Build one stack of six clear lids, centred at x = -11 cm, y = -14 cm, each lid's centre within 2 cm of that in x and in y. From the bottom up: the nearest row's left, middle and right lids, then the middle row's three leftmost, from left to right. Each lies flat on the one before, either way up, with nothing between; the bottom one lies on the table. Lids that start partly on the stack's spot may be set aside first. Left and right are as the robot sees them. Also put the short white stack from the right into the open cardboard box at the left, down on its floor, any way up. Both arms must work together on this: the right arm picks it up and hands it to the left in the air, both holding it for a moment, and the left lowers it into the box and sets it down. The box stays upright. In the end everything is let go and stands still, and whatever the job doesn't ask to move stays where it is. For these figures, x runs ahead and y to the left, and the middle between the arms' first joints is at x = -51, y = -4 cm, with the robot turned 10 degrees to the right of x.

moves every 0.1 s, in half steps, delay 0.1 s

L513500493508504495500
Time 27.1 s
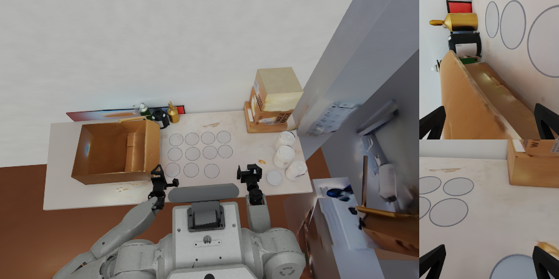C563 R552797363494539592600499507089e557783205 L430797357494539592503592462089e366756223

L523500490515506489500
L546514477526512478500
L562524474534516468500e571546431
L550532477519502451500e589556428
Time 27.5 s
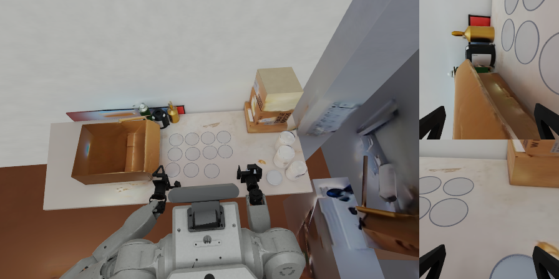C563 R552797363494539592600499507089e558783205 L436794355504522598509597478089e370758217

Re516498499 L531534486502490434500
Re516500499 L522520498501484426500
L520514505503486428500
L522522503501486430500
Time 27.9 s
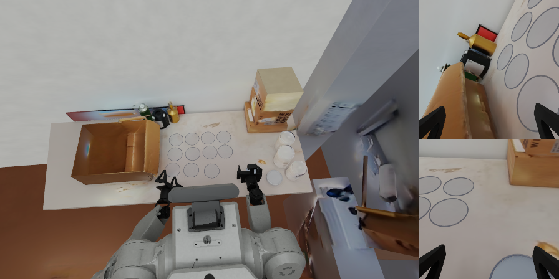C563 R552797364493539592600499507089e559783205 L443798352507513599551585485089e387768206

L518524505501486432500
L520526507501486432500
L519526509501486432500
R482506497498494500500 L516526507501484430500
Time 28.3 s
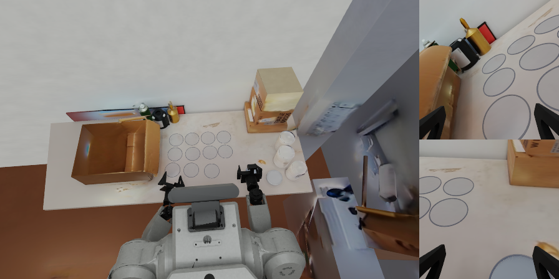C563 R552797364493539592600499508089e560783205 L447803353504510599585552491089e403775201

R466512494494488500500 L516526505501484430500
R437522486490480497500 L512526503499484432500
R419528480486474497500 L508526503498484436500
R397538475484468497500 L498524498475474462500
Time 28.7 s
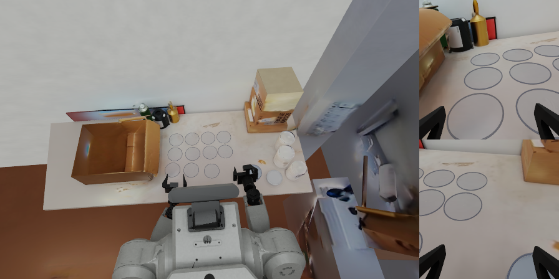C563 R543800361485543589599499517089e562783205 L449807353498510599600506501089e418780198

R392546473482466495500 L494526494449466486500
R402548471480462495500 L494516494442466494500
R414548470478458495500 L492510497446468492500
R437548482484464495500 L489508507456472495500
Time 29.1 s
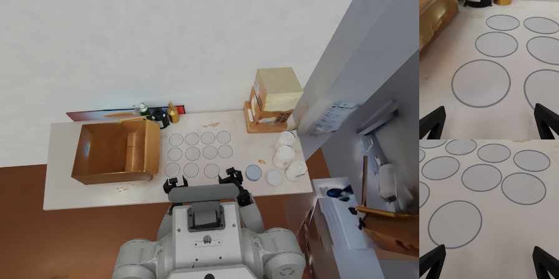C563 R520809354464554576591503542089e569784209 L448814350480544588597501522089e433782197

R448548492488472495500 L491508511464476496500
R460540505492486495495 L494514528482486495494
R465530516496494498495 L491522538496496496494
R479518521500500500504 L490524535502500498504
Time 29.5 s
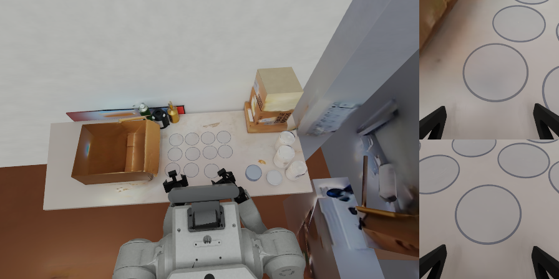C563 R510817353454561564583504556086e575786217 L445816352469561573594505535085e448786204

R485512521500502500505 L486518529500500500505
R487508515 L496510524
R487508511 L499508522
R493504508 L501502516
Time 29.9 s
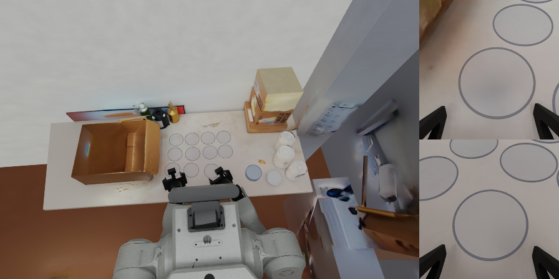C563 R507820356454561565583504555089e572787220 L443820356469561573594506535087e447788209

R500502504 L501502508
L500500506
L500502504
L502502506
L500502506
L500500504
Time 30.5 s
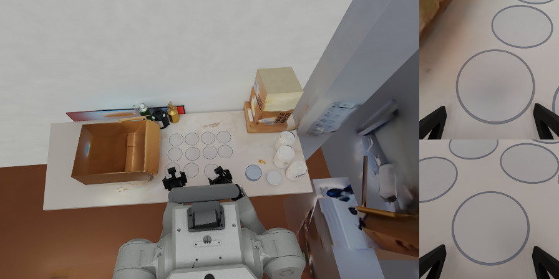C563 R506820357454561565583504555089e571788221 L443820357470561573594505535087e447788210

hold
hold
hold
R498504502 L506504502500500498500
R498508504 L510508505500498496500
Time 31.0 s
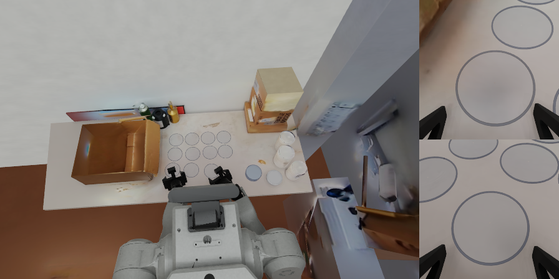C563 R506820357454561565583504555089e571788221 L443820358470561573594505535087e447789210

R496510506 L507510509
R493508508 L505510512500500496500
R491506511 L499508514
R489506513 L493506516
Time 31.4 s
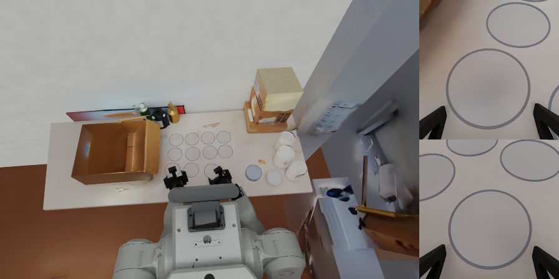C563 R506822358454561565583504555089e571788222 L445822360471562573594503535087e448789212

R489506515 L491504515e485504515
R489506513 L493506516e485506517
R491506511 L493506516
R491506511 L493506512
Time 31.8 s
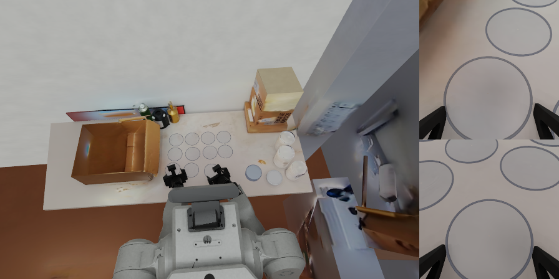C563 R504822361454560565583504555089e569789224 L444822363471561574594502535087e446790215

R493504508500500498495 L495504508500500500495
R496504504500500498495 L496504504500500500495
R500504500498500500495 L498504500500500500495
R500502498498500500495 L498504500498500500507
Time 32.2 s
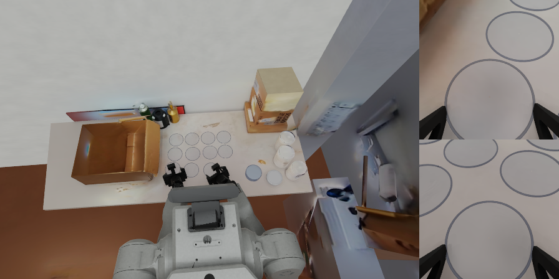C563 R503822363454560566583503555087e568790226 L443822364471561574594502535086e446790216

R500500498498500500495 L498498500
R500494498498500500507 L498494500
R508472499 L506476496500510502500
R516450499500502500500 L515460493500520502500
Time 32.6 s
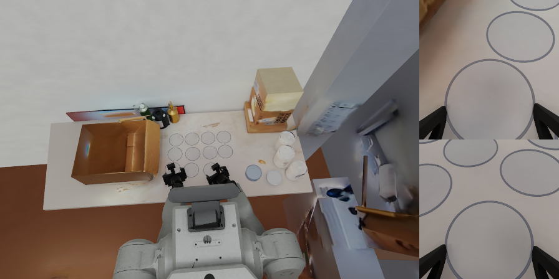C563 R503822362455561565583503555087e568790226 L443822364472562574594502534086e445790216

R550430495502506500500 L553464482502534502500
R585426490502508500500 L590482468502542502500
R612450478502508498500 L623500454498550500500
R616472468502506498500 L624506450498552502500e417486488
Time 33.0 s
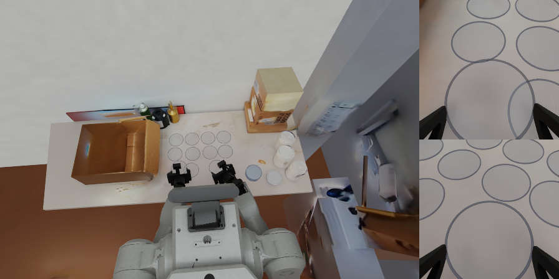C563 R514809362458560568586503551087e572788223 L457816362491560579599501510086e435789214

R598486467 L619500456502552504500e415488506
R582492472498502498500 L619496460502550504500
R555492482 L608492469504546502500
R535488488502502502500 L604492471504542502500
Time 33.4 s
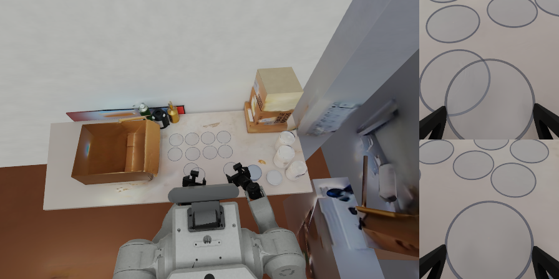C563 R533807357461561569588502548087e582783215 L483817352520561576597501475086e421787214

R517494493 L578504479504536502500
R504496496 L555516486502530502500
Re514496501 L524524496502522502500
R498496500e516496503 L506524502502516504500
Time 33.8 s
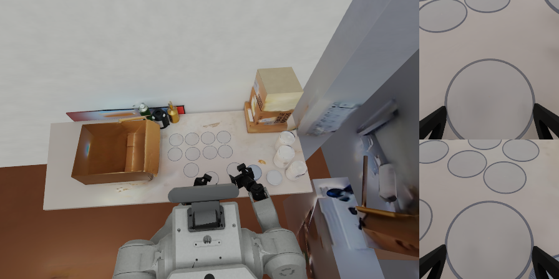C563 R537806356461560570588502547087e584782213 L499819347538561570587500451086e414787220

L500514502502508502500
R502496500 L498506500
hold
L502500498
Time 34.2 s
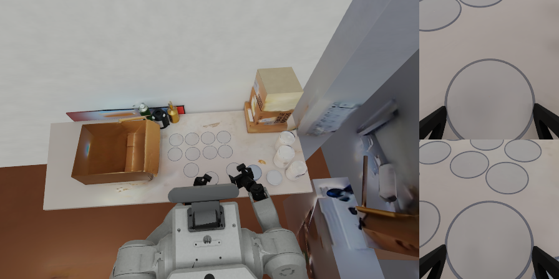C563 R536806356460560569588503548087e585782213 L498821347541561568585502447086e411786224

L502500498
L502498498
L502500496
hold
Le494498506
Le493498508
hold
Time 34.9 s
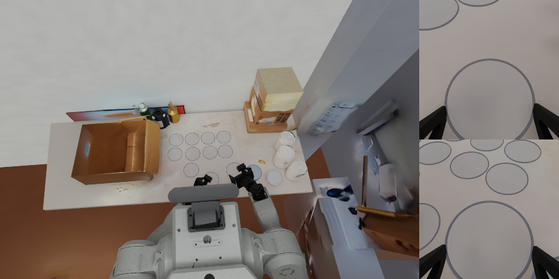C563 R536805356460560569588503548087e585782214 L499822346541561568585502447086e410786223

L498496506
L498498504
hold
hold
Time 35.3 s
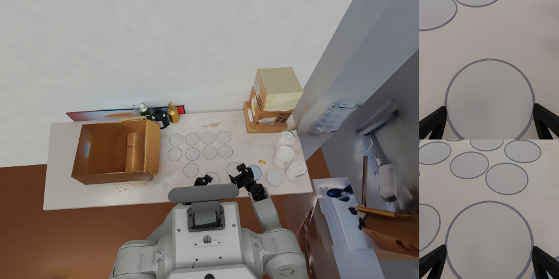C563 R536805356460560569588503548087e585782214 L500822346541560568585502447086e410786224

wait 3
L500500500500500500514
hold
L495484492500498500500
L487468485500494500500
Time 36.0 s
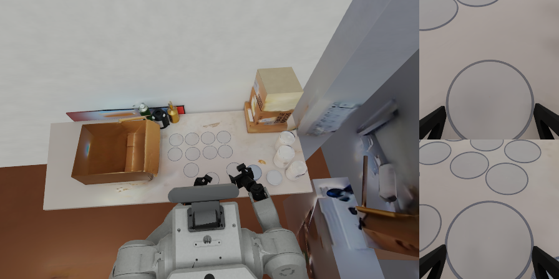C563 R536805356460560569588503548087e585782214 L499821347541560568585502447088e410786223

L446468494498488500500
L414488504496484500500
L381502518498482502500
L374508520498484504500
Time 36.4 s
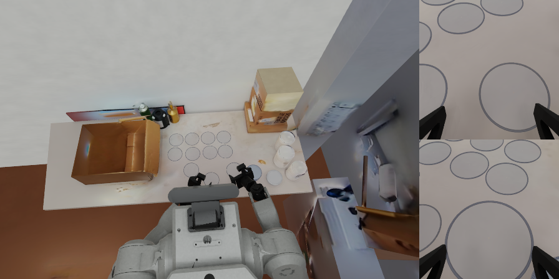C563 R536805356460560569588503548087e585782214 L487815348535560572589501455088e407784219

L391508509498484502500
L408506504498482502500
L455516509498490500495
L495526522496498498495
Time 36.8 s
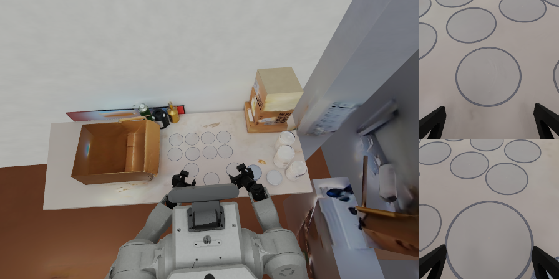C563 R536805356460560569588503548087e585782214 L465816352525561575594504466088e401780216

L510522527498500498504
L508510529500498500505
L511508519e501506522
L511510513e497504520
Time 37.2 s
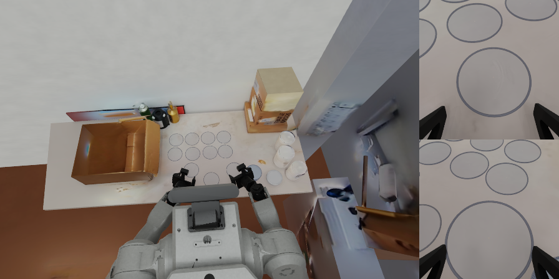C563 R536805356460560569588503548087e585782214 L466819356525561575594502467087e403782219

L505506508
L498502504
hold
hold
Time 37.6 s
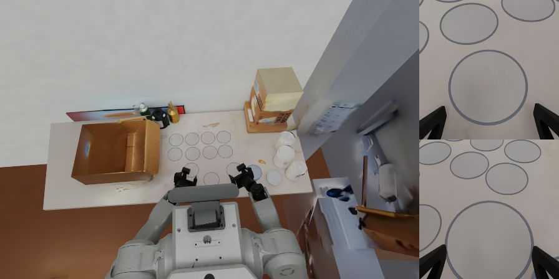C563 R536805356460560569588503548087e585782214 L468820357525562574594501467087e403783221

hold
L498506502
L498510504502500502500
L500512506
L503508510
L507508513
L507506517
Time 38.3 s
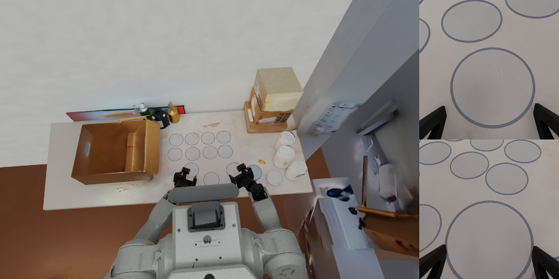C563 R536805356460560569588503548087e585782214 L467822359524562575594503467087e403783222

L509506517
L509506515
L509504513
L509506513
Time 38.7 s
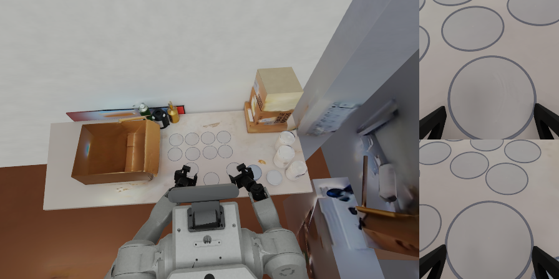C563 R536805356460560569588503548087e585782214 L468822362524561576594503467087e404784225

L507504509500502500495e497502514
L504504504500502500495e493500512
L502504500498502500495
L500504500498500500507
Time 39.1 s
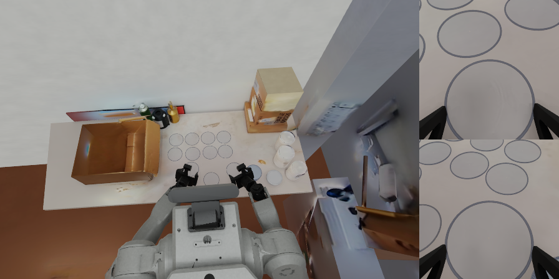C563 R536805356460560569588503548087e585782214 L469822364525560576594503466086e404784227

L500500498
L502494498
L509474493498504500500
L515456489498508500500
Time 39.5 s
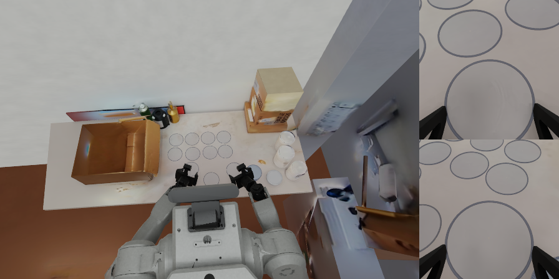C563 R536805356460560569588503548087e585782214 L469822364525561575594503466086e404784227

L552460469500514500500
L587478452502518500500
L611494437500520498500
L611500435498518496500
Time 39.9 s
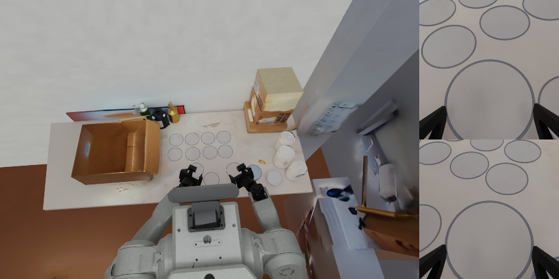C563 R536805356460560569588503548087e585782214 L480815358531560573591504458086e403784227

L586508450498514498500
L569514461500512498500e508504505
L540522479500510500500e495500512
L517528491500508500500
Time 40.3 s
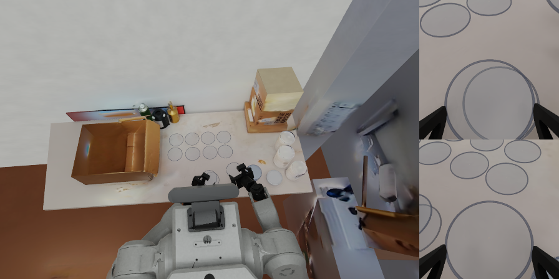C563 R536805356460560569588503548087e585782214 L498817347541560569586501448086e406785226

L496518506
L498506504
hold
hold
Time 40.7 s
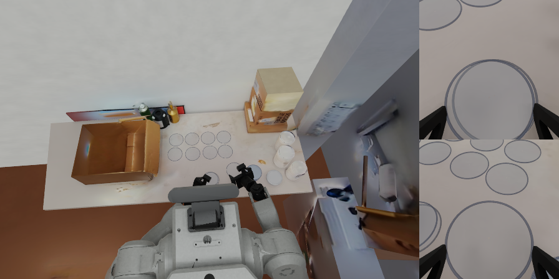C563 R536805356460560569588503548087e585782214 L498821347541561568585502447086e405785227

hold
L500498500500500500514
hold
L495482492500494500500
L487468485500488500500
